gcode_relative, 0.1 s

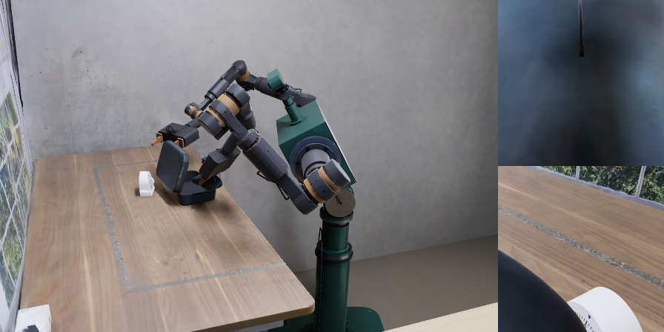R 675 -152 179, 50 85 -17, 86 -50 5, 72. L 481 39 111, 49 -33 -81, -55 -83 1, 59. Base. Camera 288 1795 807, 2 -94 -34, -100 -2 0

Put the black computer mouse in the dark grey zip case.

T1 G91 G1 X0.0 Y0.0 Z0.0 A0.0 B0.0 C0.0 S71.6
T2 G91 G1 X10.7 Y-23.6 Z-0.7 A0.0 B0.3 C1.8 S47.8
M100 (base) 0.0 0.0 0.1
